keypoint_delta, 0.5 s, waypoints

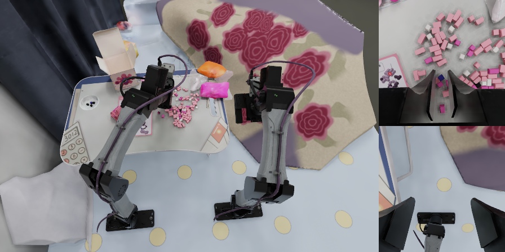R 215 675 410, -5 89 45, 100 2 6, 87. L -102 676 504, 17 69 71, 97 1 -24, 19. Camera 702, -1 87 50, 100 2 0

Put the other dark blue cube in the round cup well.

R500500500495500499504500500 L499505499493509494502508492
